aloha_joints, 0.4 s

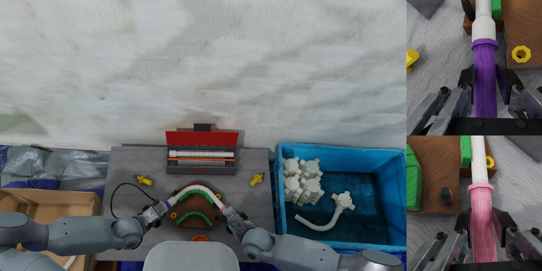R joints -25 30 -58 119 60 -30 37, 388 -138 204, 56 22 -80, 63 -74 24, 26. L joints -5 -33 89 -116 -67 21 -32, 405 127 204, 52 -28 -81, -73 -64 -24, 26. Camera -16 -6 1555, 49 -2 -87, 0 -100 2
[-0.080, -0.581, 1.552, -2.017, -1.169, 0.366, -0.557, 0.26, -0.438, 0.529, -1.012, 2.074, 1.044, -0.529, 0.640, 0.26]

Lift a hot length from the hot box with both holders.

[-0.096, -0.569, 1.559, -2.006, -1.137, 0.366, -0.504, 0.00, -0.437, 0.530, -1.012, 2.074, 1.050, -0.536, 0.638, 0.00]
